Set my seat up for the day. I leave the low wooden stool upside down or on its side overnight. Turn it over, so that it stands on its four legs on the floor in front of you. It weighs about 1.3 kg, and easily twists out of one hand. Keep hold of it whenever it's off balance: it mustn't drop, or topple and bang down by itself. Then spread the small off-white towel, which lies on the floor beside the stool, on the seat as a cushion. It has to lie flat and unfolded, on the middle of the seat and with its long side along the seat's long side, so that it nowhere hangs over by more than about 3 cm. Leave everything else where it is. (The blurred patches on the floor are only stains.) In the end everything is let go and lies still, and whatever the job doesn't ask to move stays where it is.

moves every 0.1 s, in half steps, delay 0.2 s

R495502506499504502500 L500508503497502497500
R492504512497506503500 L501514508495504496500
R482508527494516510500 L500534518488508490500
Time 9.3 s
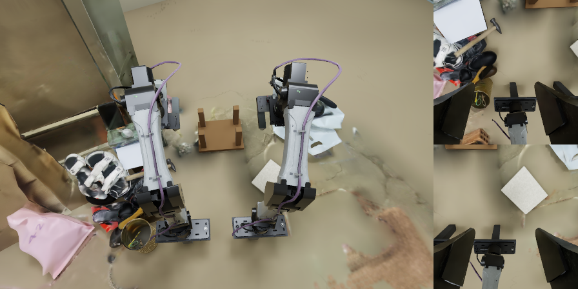C559 R550668368497589545600499509087 L454669366498589546600500504087

R471512543493522515500 L502554528483512483500
R459514557490532521495 L504574535478518473494
R452516562489538522495 L506582536475520468494
R461510548493534518500 L509564529482518472500
R458514546490536518500 L512564526483518467500
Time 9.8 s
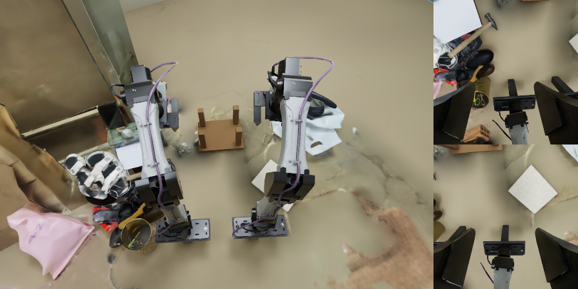C559 R546672375494591541600506500085 L453678370506593538600493501084

R454516548490540518500 L515566523483520464500
R461512543490536515500 L514558517486516467500
R455524543487538515494 L514566517483516464493
R453526546484542515494 L517568514486514461493
R457522537487536512495 L516556509489512464500
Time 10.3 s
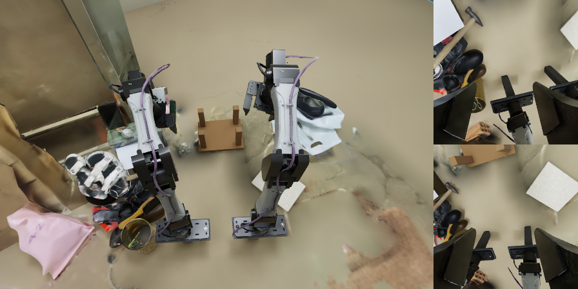C559 R537675385492593536597516481083 L452691376524594525597477494080

R453528536484538513500 L515564507487510460500
R450534534482540511500 L518564507487510457500
R454528532485536511500 L517556504488510458500
R450538531481538510494 L519562503488508456493
R450542531481542510494 L520560501489506454493
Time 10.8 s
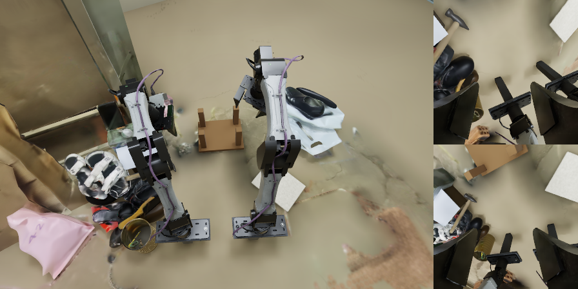C559 R528681395490594532589523461080 L452704380541590517591460492075

R453538528482538508495 L520552498490504457500
R448546524481538507495 L520556498489502454500
R445548527481542507500 L521556497489500451500
R451544524482538506500 L522550495491498452500
R448550524480540504500 L521550494492496451493
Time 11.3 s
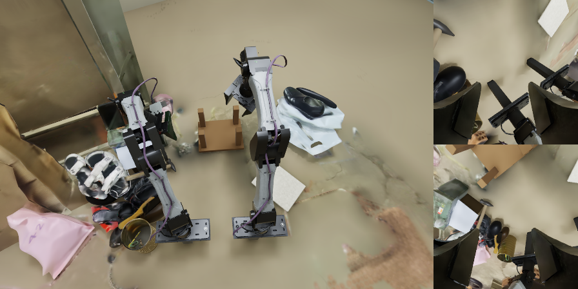C559 R518688403489596527578525442074 L452716382558581511582443492068

R448556521480542504500 L522548493493494449493
R450554515480540502500 L522542493493494452495
R447560513480540502494 L521524491493494462500
R446562517480542502494 L522504493495496472500
R450560512482540500495 L522488493495496478500
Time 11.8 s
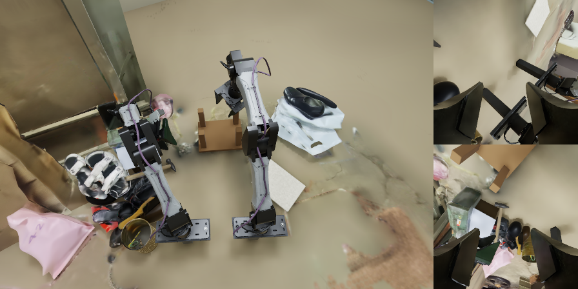C559 R507698410490597522563523426073 L452729383573568509568427496062

R450564512482542500495 L522486490496496480500
R449570504480542499500 L520486488493496481500
R451566505481540497500 L519488487492496482500
R449570507483542496500 L516488487492496485500
R449576504483542496500 L513490485490498487500
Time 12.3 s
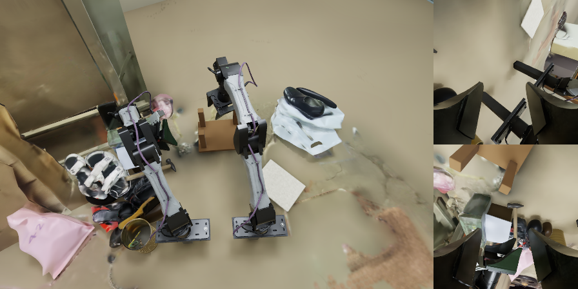C559 R496709414491598516545518413067 L453730383576564511565424494061

R457576492478542495500 L511494484489498491500
R460580492481540494494 L507496485491500492500
R464584493482538493494 L505496491494500498500
R468584491482536493500 L501498496
R478566495488526492500
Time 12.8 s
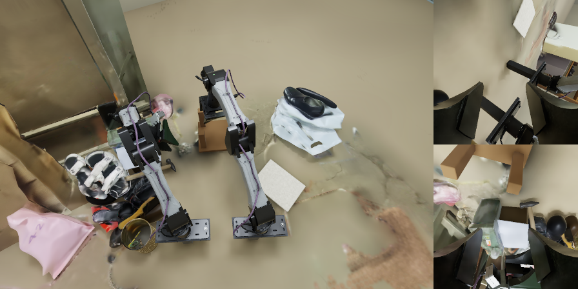C559 R485721417493599510526512404064 L455728382580559510560420498061

R487568494488520492500
R494562492489516491500
R497560492489514491500
R496560489489510491500
R498558487489508491500
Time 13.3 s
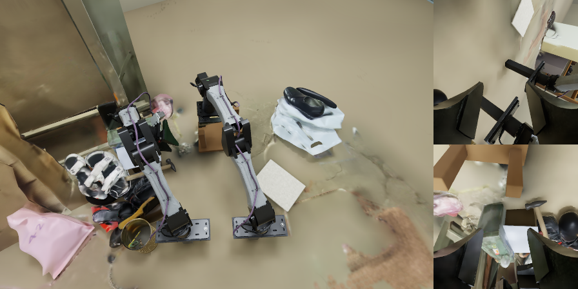C559 R481729417494600507513508401063 L455728382580559510559420498061

R499556486489506491500
R499552486489506491500
R499550486489506491500
R500552484489506491500
R500546484489506491500
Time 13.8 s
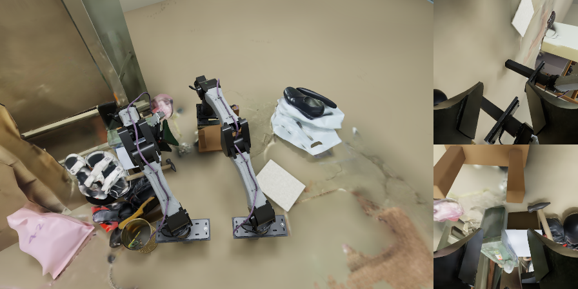C559 R479734417495600506510507401063 L455728382580559510559420498061

R503538484491504492500
R503534484491504492500
R503530484491502492500
R503526484491502492500
R503526484491502492500
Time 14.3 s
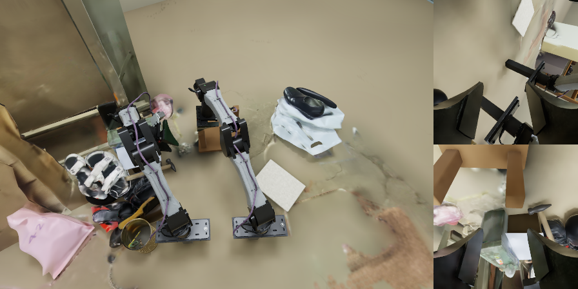C559 R479737417495600505509505401063 L455728381580559509560420499061

R504522483491502492500
R504516483492502493500
R506508484494502495500
R506504487495502496500
R508504488
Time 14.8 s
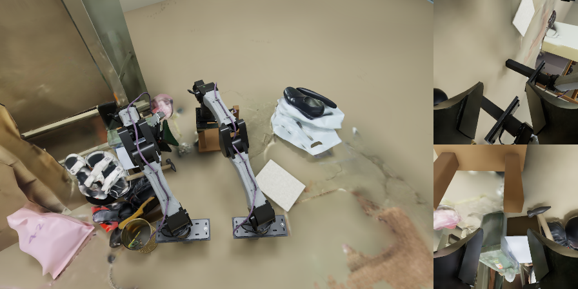C559 R479740417497600503508504400063 L455728381580560509560420499061

R507500492
R503494497
R500492500
R499492502
R500492503
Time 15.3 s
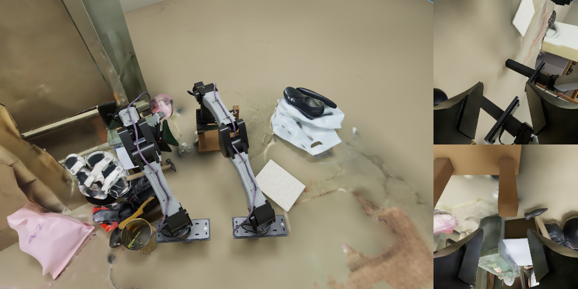C559 R479742415499600501507501400063 L455728381580560509560420499061

R500492503
R499492502
R500492503
R499492504
R499490504
R499490504
R499492504
R499492504
R499492504
R497492503
R499506504
R499518504
R502548507504500501493
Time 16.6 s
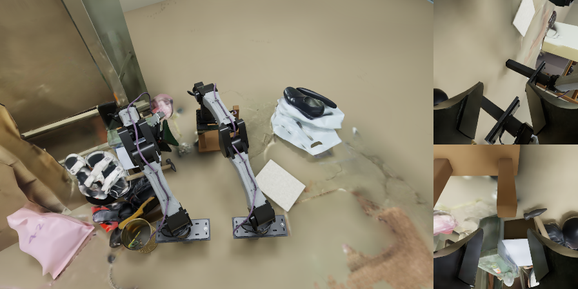C559 R480742415499600500507500400063 L455729382580560509560420499061

R501572511506500502493
R501588517509500502492
R498590527513500503495
R497572531515500505494
R498560530513500503500
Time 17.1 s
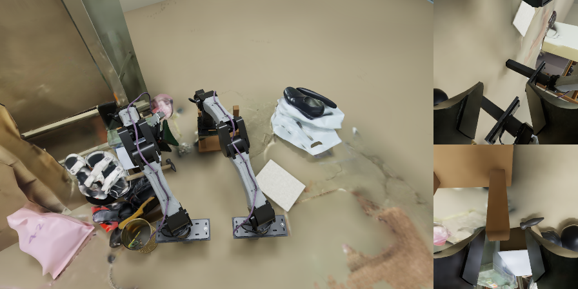C559 R481753412501600497507497400056 L455729382580560509560420499061

R498544524510498503460
R500536516507498501460
R503532508503498500460
R503532508501500498470
R505534507501500498470
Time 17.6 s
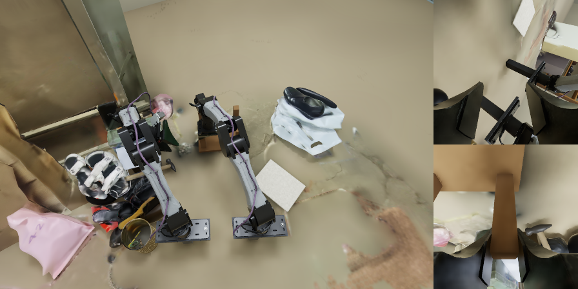C559 R480758414499600502508502400030 L455729382580560509560420499061

R503532508503500500470
R509522511503500505490
R515510507501498508490
R528484508500498521490
R539458510500498534490
R539450513500498534490
